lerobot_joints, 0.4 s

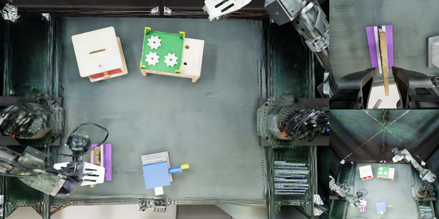R joints -46 8 -23 4 94 13, 288 -153 301, 8 15 -98, -54 83 9, 0. L joints -33 -12 35 1 62 -121, -163 227 125, -4 -9 -100, -5 -99 9, 27. Camera -2 2 884, 6 -2 -100, 0 -100 2
{"right_j1.pos": -45.8, "right_j2.pos": 8.3, "right_j3.pos": -23.0, "right_j4.pos": 4.1, "right_j5.pos": 94.4, "right_j6.pos": 13.1, "right_grip.pos": 0, "left_j1.pos": -33.2, "left_j2.pos": -12.2, "left_j3.pos": 34.9, "left_j4.pos": 0.7, "left_j5.pos": 61.6, "left_j6.pos": -121.0, "left_grip.pos": 43}

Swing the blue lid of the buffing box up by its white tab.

{"right_j1.pos": -45.8, "right_j2.pos": 8.3, "right_j3.pos": -23.0, "right_j4.pos": 4.1, "right_j5.pos": 94.4, "right_j6.pos": 13.1, "right_grip.pos": 0, "left_j1.pos": -32.8, "left_j2.pos": -13.3, "left_j3.pos": 26.5, "left_j4.pos": 0.7, "left_j5.pos": 71.6, "left_j6.pos": -121.4, "left_grip.pos": 44}
